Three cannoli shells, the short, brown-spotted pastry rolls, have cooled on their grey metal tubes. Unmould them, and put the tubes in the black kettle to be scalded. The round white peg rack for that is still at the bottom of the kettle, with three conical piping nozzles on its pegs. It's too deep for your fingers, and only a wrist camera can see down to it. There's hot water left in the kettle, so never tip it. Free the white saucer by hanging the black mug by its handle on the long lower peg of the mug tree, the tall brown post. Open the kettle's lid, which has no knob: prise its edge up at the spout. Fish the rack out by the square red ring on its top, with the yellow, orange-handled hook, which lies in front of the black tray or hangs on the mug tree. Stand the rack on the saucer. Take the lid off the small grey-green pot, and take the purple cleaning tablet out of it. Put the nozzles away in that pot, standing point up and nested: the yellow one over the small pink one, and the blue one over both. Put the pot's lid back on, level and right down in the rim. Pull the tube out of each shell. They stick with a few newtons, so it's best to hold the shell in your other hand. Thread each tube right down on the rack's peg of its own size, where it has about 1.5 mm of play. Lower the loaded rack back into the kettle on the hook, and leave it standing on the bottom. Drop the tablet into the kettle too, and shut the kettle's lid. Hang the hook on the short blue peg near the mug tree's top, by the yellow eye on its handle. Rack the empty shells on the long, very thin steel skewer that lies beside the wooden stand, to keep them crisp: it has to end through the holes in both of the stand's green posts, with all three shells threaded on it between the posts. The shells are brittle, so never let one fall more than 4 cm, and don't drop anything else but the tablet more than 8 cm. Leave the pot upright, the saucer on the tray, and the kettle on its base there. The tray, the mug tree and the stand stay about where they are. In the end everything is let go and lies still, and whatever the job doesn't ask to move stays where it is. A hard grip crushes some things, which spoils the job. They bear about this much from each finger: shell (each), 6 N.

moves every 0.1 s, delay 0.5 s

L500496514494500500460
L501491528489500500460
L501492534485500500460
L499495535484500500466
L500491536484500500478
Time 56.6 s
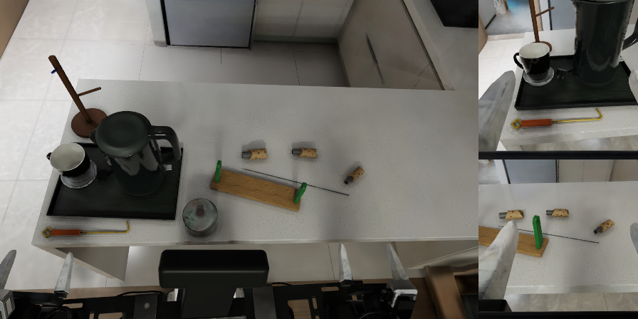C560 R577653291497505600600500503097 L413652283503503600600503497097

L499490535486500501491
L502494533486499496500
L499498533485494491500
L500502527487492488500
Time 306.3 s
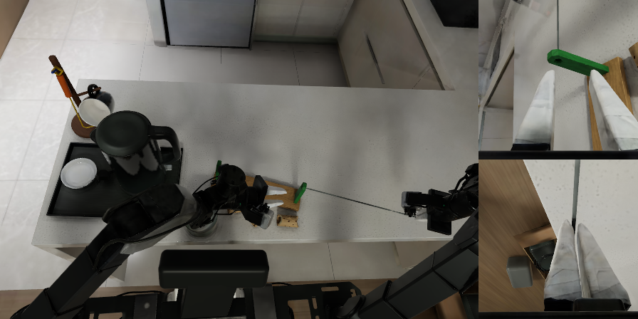C560 R636687319503599514524486596003 L542681328595527516486582444028

hold
R496500501 L500503498494498503520
R491500502 L500506497487495505520
R486500503 L500507495485494507512
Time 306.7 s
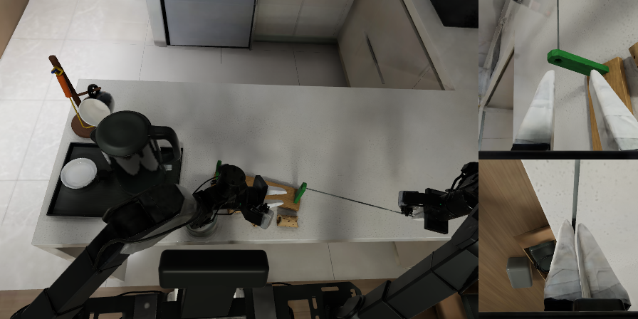C560 R634687319503599514523486596003 L542681328595527516486582444028

R484500503 L501505494486494507500
R479500504 L501505494486495507500
R475500505 L501507494485495507500
R474500507 L501509495485494508500
R474500507 L501511495485494508500
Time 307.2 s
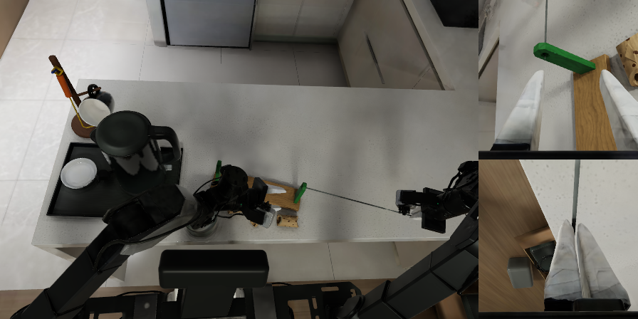C560 R632687320504599514524486596003 L541685327592536517484571432047

R474500506 L501510495485495508500
R474500506 L501510495485495508500
R474500506 L501511495485495508500
R474500506 L501511494485495507500
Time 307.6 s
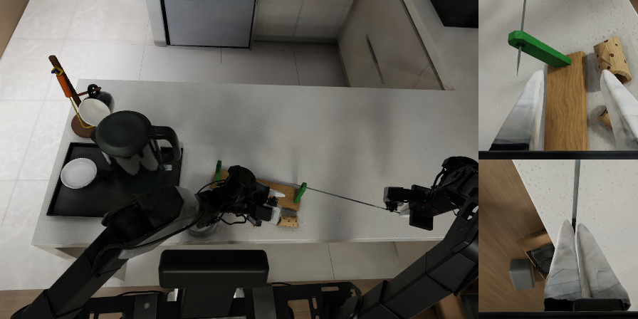C560 R623687322504599514524486596003 L541689325586549515484553417047

R476500506 L501510494486495507500
R480500505 L501508495488496506500
R484500504 L502506496490497504500
R491500502 L501502498495499502500
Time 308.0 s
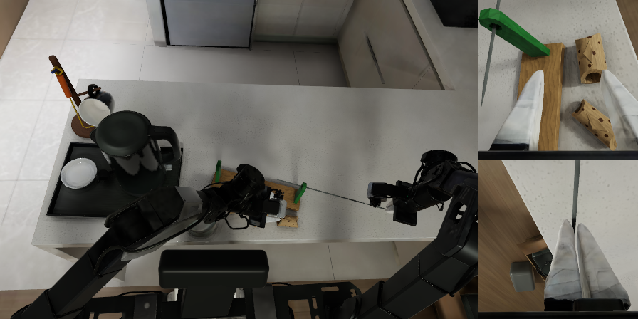C560 R613687325504599514525486596003 L541693323579561509486531406047

R492500501500499501498 L501502499496499502500
R493500501 L500502498495498502500
R491500502 L501503498495498502500
R491500502 L500504498495499503500
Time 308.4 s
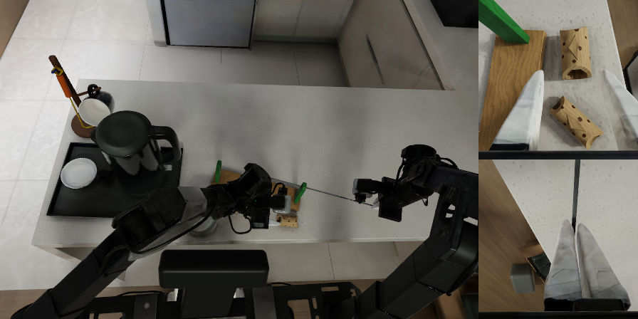C560 R605687327503599514524486596003 L541697321574568502491513401047

R492500501 L501504498495499502500
R492500501 L501503498495498502500
R494500501 L500502499497499502500
R497500501
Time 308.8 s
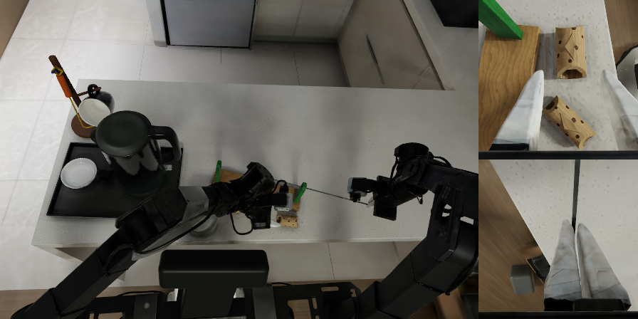C560 R603687327503599514524486596003 L541698321572570500493507400047

hold
hold
hold
L508508500
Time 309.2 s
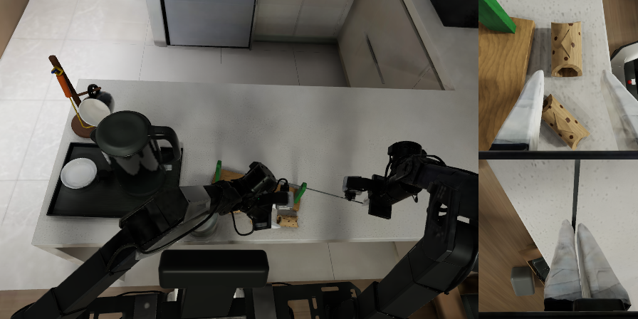C560 R599687328502599514523486596003 L541699320569572497495500400047

L515514501
L516518500
L513517499
L508509501500499500500
L507506501
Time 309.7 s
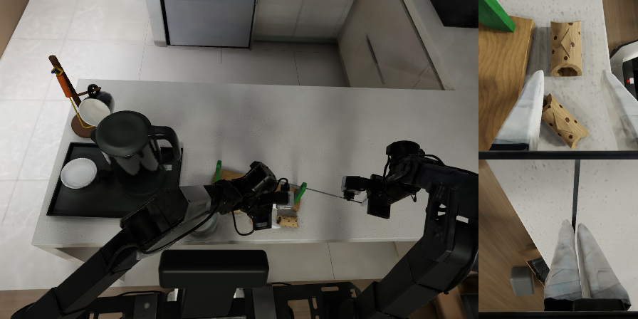C560 R599687328502599514523486596003 L542699320570572497495501400047

L507505501
L507505500
L506507500
L505507500
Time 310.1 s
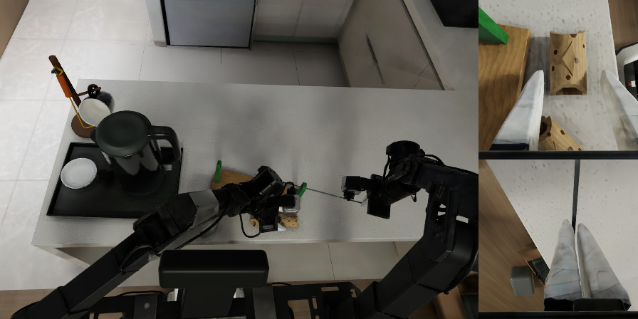C560 R599687328502599514523486596003 L547706320569572496494499400047

L505506501
L505505500
L503503500
hold
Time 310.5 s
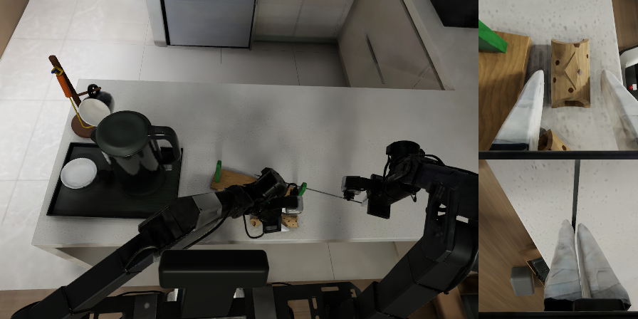C560 R599687328502599514523486596003 L550707320570572496494500400047

hold
hold
L500500501501499500495
L500499501500499500495
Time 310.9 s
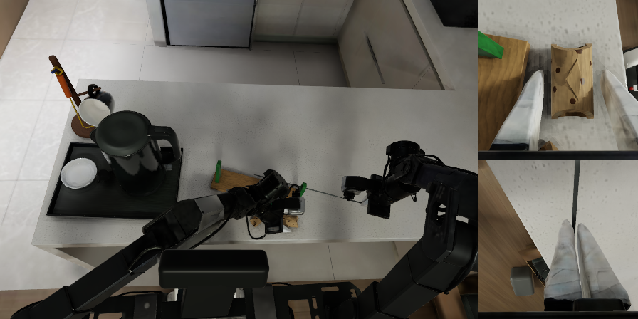C560 R599687328502599514523486596003 L551709320569572496494500400047

L500500500500500500495
L500500500500500500495
L500499500500500500495
L500499500500500500495
L500500500500500500495
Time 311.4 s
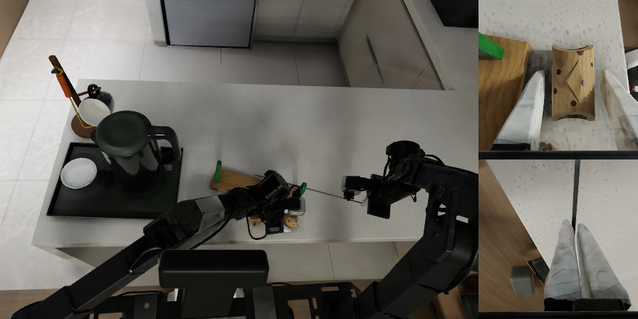C560 R599687328502599514523486596003 L552710320569572497495500400043

L500500500500500500495
L500500500500500500495
hold
hold
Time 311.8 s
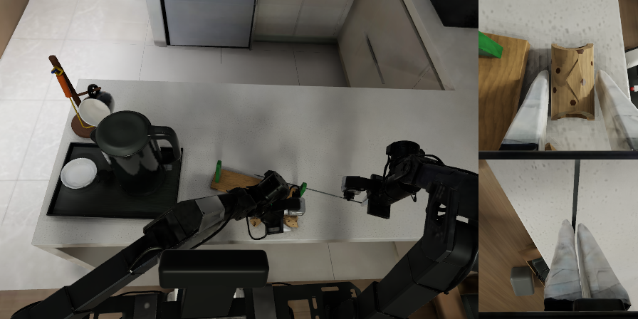C560 R599687328502599514523486596003 L551710320569572497495500400037

hold
L500484500
L501468500501500499508
L498460504503500498500
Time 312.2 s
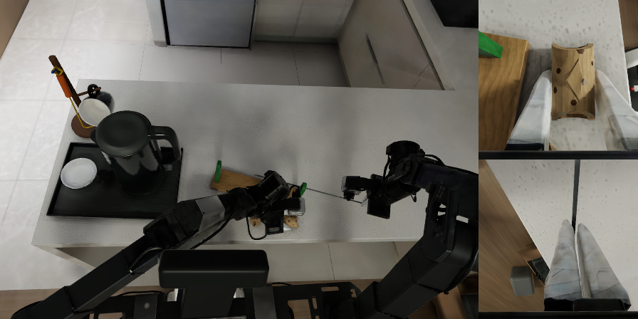C560 R599687328502599514523486596003 L551710320569572497495500400034

L494461507505501497500
L480472509508502498500
L469482509511502498500
L468489508509501500500
L467488508509501499500
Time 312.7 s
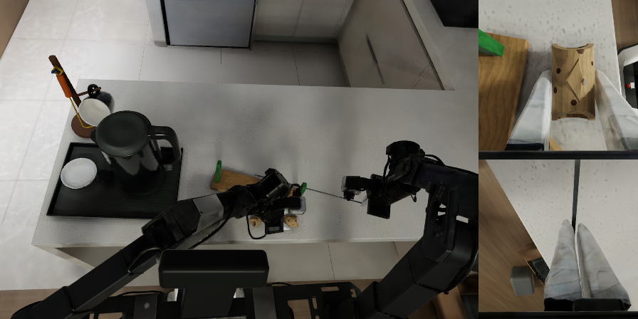C560 R599687328502599514523486596003 L551702320569572497495500400034

L466487508511502498500
L461487508512502498500
L474492507507501499500
L474493507508501499500
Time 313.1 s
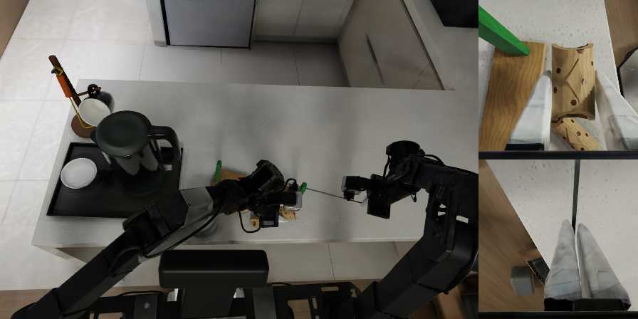C560 R599687328502599514523486596003 L543694322571570503491513401034

L470491510512503498500
L464490509512503499500
L466490519512502497500
L468494522513502497500
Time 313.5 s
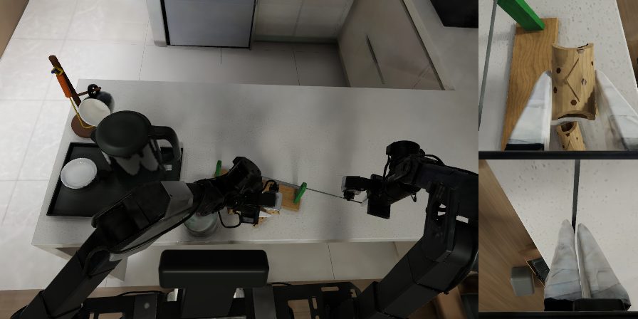C560 R599687328502599514523486596003 L531689324573567510488527405034

L470498523512502498500
L478505527509502499500
L487507530508501499500
L492508530507500498500
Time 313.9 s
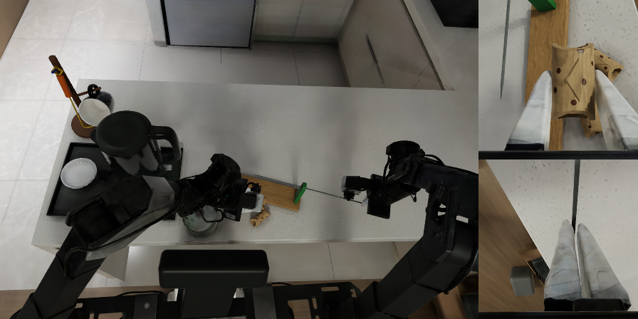C560 R599687328502599514523486596003 L521685328576563517484544412034

L494509524505501499500
L496506518503500499500
L500502515
L503501513
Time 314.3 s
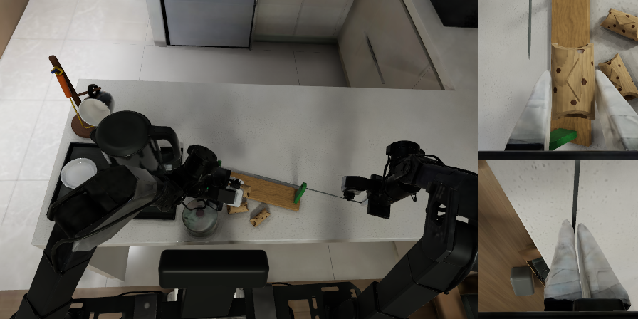C560 R599687328502599514523486596003 L512685338578558524482557420034

L504500512
L503501511
L502500510
L502501509501500500500
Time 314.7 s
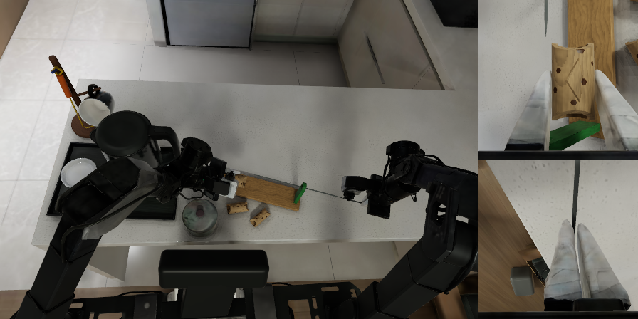C560 R599687328502599514523486596003 L511688344578556526482561423034

L502500509
L501501508
L500500506
L499500504
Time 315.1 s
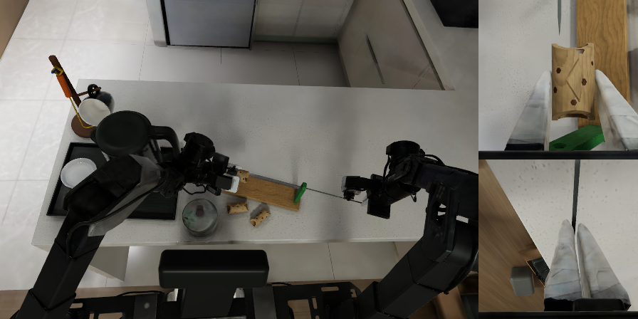C560 R599687328502599514523486596003 L512688348578556526482561423034

hold
hold
hold
hold
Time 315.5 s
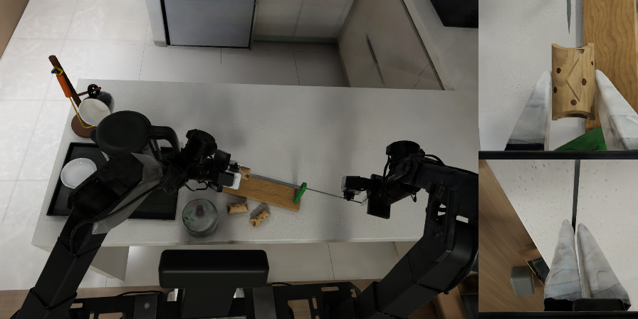C560 R599687328502599514523486596003 L513688350578556527482562423034

hold
hold
hold
L507501498500500501500
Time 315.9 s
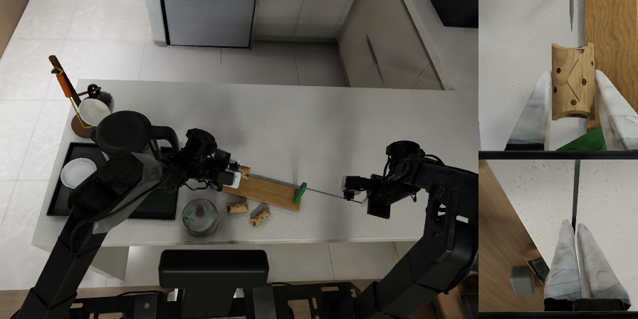C560 R599687328502599514523486596003 L513688350578556527482562424034

L513501496500500502500
L516500495
L518499492
L523500492
L529500491
L537500488
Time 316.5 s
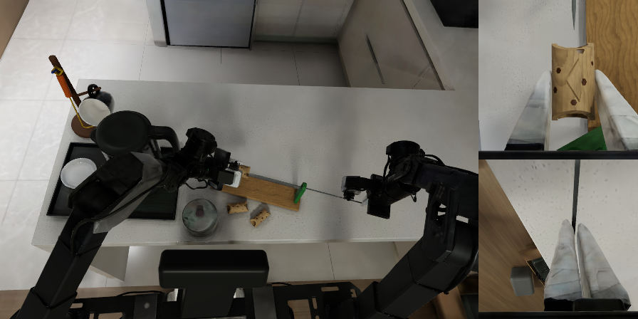C560 R599687328502599514523486596003 L514689351577557527482562424034

L540500487
L526500491
L525500491
L526500493
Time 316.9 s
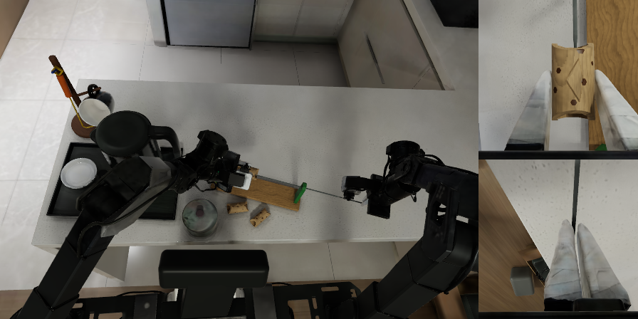C560 R599687328502599514523486596003 L522689349577557527481562423034

L524499494
L522500491
L519500493
L517500495
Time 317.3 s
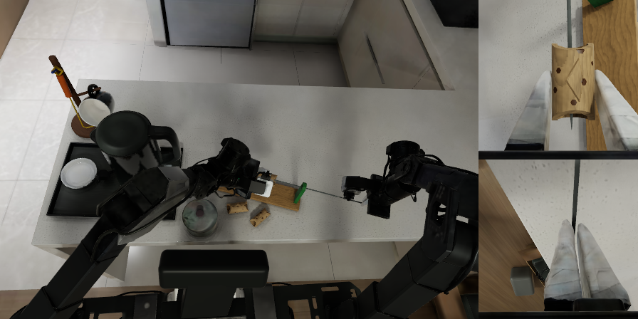C560 R599687328502599514523486596003 L533689345577558527481561423034

L515500494
L512500495
L509499496
L508501497
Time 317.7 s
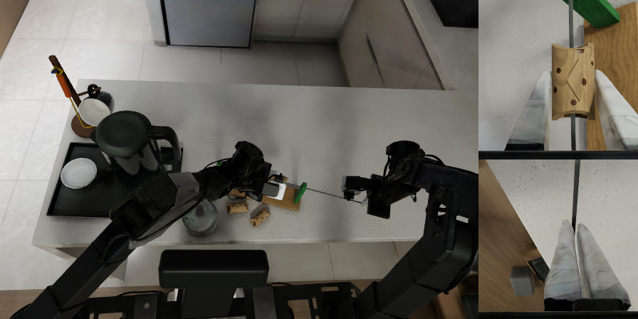C560 R599687328502599514523486596003 L541689344577557527481562424034

L508503497
L508505496
L507505496
L505502497
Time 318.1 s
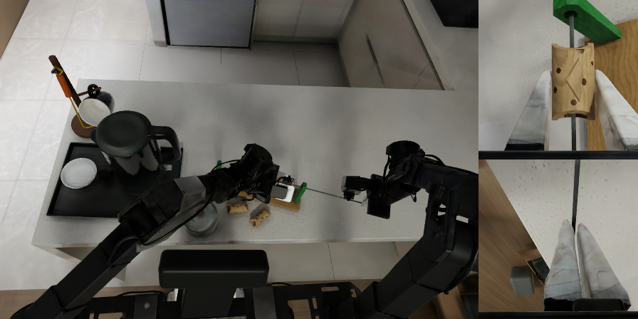C560 R599687328502599514523486596003 L546689343577557527481562424034

L503500498
hold
hold
hold
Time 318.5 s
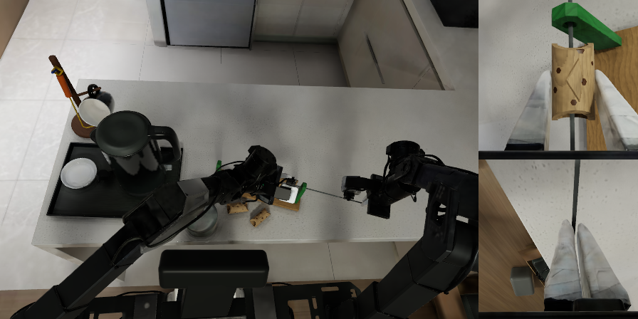C560 R599687328502599514523486596003 L548690342577557527481562424034

hold
hold
hold
hold
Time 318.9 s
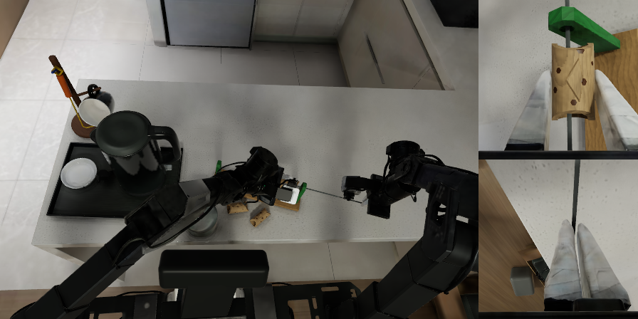C560 R599687328502599514523486596003 L548690342577557527481562424034

hold
L499498501500500500518
L499496501500500499518
L499497501500500499511
L499498501
hold
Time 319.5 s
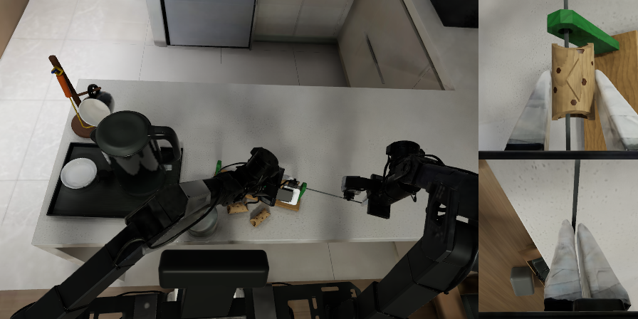C560 R599687328502599514523486596003 L549690342577557527481562424034

L498500500
L488492498
L478485496
L469479494497496503500
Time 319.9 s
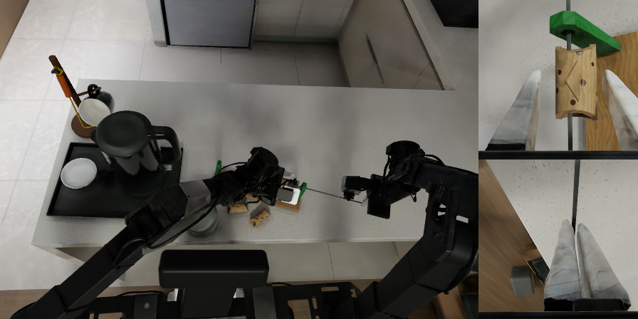C560 R599687328502599514523486596003 L549690342578557527481562424050

L465479494493492505500
L473486493493493505500
L477492494491492506500
L477496495488490508500
L474499494487488509500
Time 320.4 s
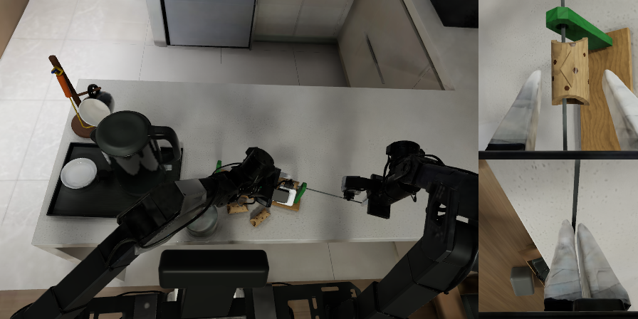C560 R599687328502599514523486596003 L543686340577558527481560422050

L476497495488488509500
L476497495488489508500
L476500495487488508500
L475506496487488509500
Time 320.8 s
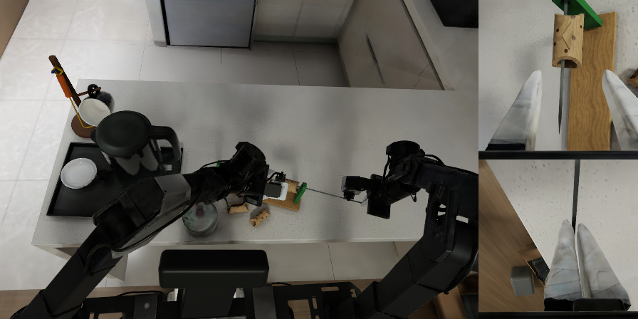C560 R599687328502599514523486596003 L533682336568569526487547413050

L476510495487489510500
L476516495487488509500
L478520495488489508500
L483518497492493506500
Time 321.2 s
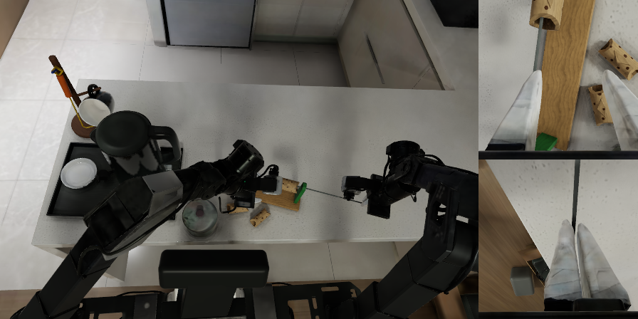C560 R599687328502599514523486596003 L523683333555580523498529404050

L488517498494495505500
L490516498494496504500
L490516497495496504500
L491514498496497503500
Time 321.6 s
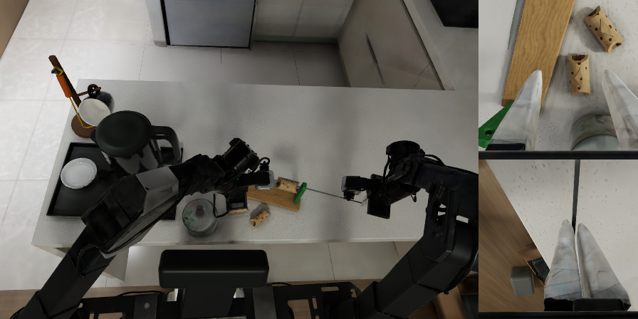C560 R599687328502599514523486596003 L515686331543589516511512401050

L493511498496498502500
L494510499497498502500
L494510499497498502500
L494510499497498502500
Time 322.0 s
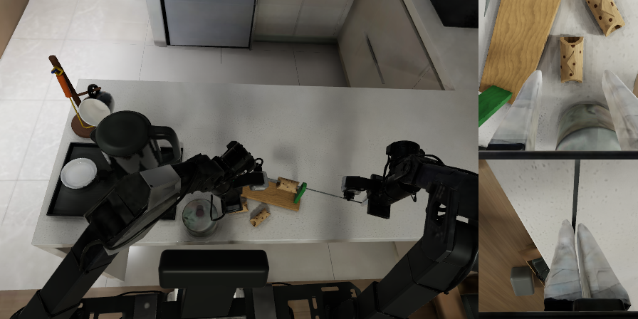C560 R599687328502599514523486596003 L511692329537592511517505402050

L494510499497498502500
L494508499497498502500
L496505499
L498503499
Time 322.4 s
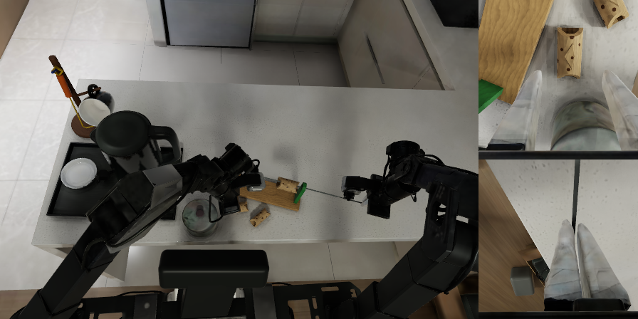C560 R599687328502599514523486596003 L510695329536593509519503402050

L499502500
L499502500
L499502500
L499502500
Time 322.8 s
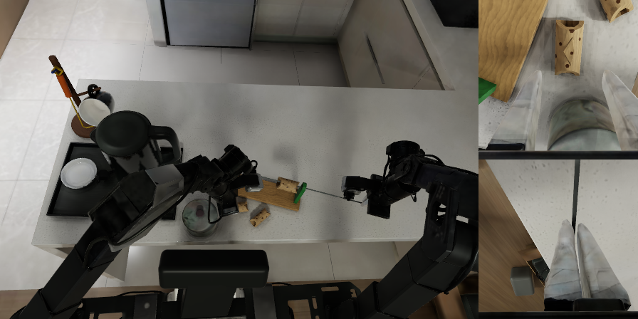C560 R599687328502599514523486596003 L508697328533594507521500402050

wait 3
L505509501501502500495
L510517502501504500495
L511521502501504500495
L510518502500504499500
L508509500501503499500
L506506500
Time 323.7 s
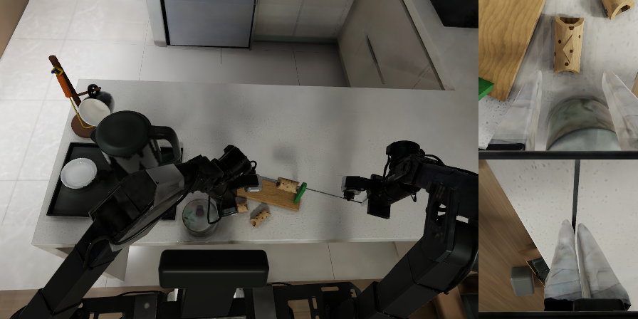C560 R599687328502599514523486596003 L509698329533594507521500402049

L505506500
L505507500
L504509499
L504508500
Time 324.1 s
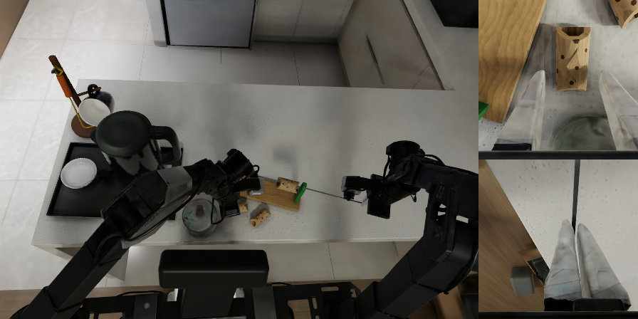C560 R599687328502599514523486596003 L511705330534594506517500402045

L504506500
L504505501
L503502500
L503500500
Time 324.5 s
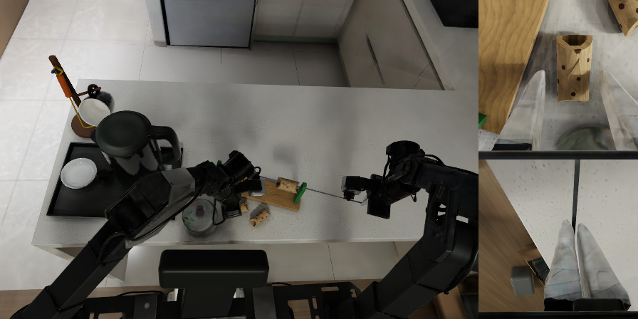C560 R599687328502599514523486596003 L512708330534594506517500401045

L502499499
L502499499
hold
L502499499
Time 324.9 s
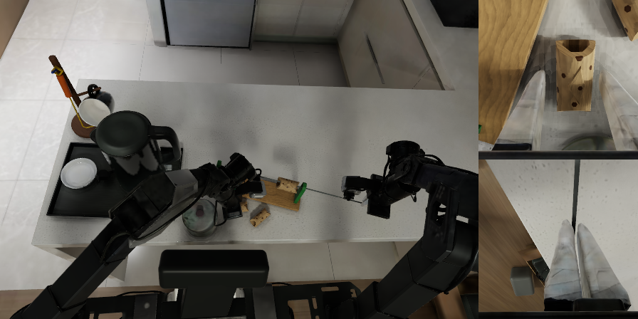C560 R599687328502599514523486596003 L513710330534594506517500401045

hold
hold
hold
hold
L500500500500499500495
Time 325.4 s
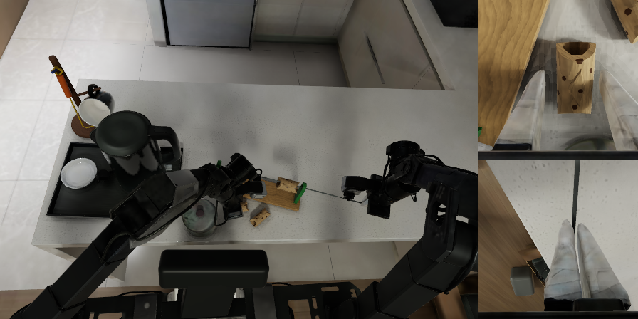C560 R599687328502599514523486596003 L513710330534594506516501401045

L500500500500500500495
L500500500500500500495
L500500500499500500495
L500500500499500500495
L500499501500500500495
L499500500500500500495
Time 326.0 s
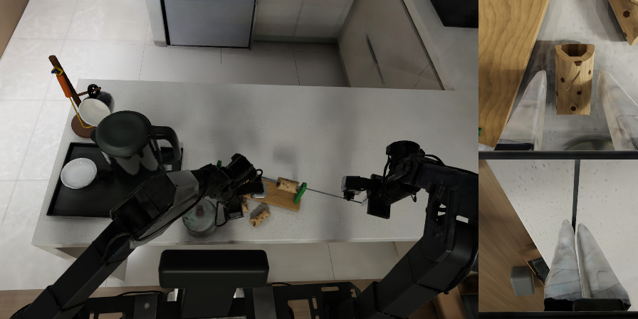C560 R599687328502599514523486596003 L514710330534594507517501401040

L499501500500500500495
L500500501500500500495
hold
hold
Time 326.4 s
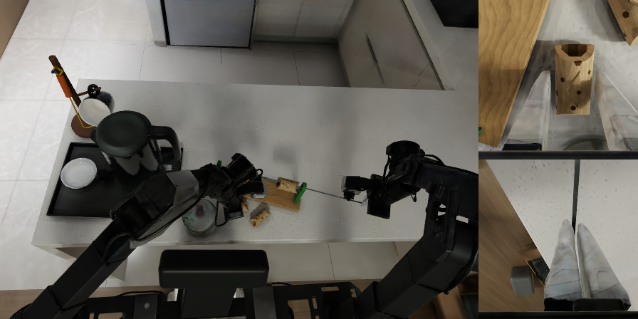C560 R599687328502599514523486596003 L514710330534594507517501401034

hold
hold
L500485499
L499470499
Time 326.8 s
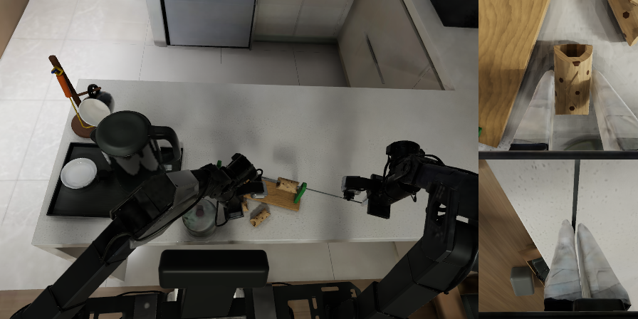C560 R599687328502599514523486596003 L514710330534594507517501401030

L500463504505502499500
L502462509510505497500
L499472512513507498500
L497481513515508499500
L495488513516508499500
L493491514516508499500
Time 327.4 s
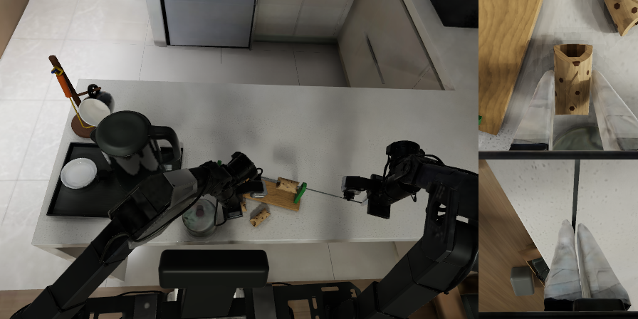C560 R599687328502599514523486596003 L513703330533594506516501401030

L493491513517508499500
L493490513517508499500
L494491512516509499500
L494491513516509499500
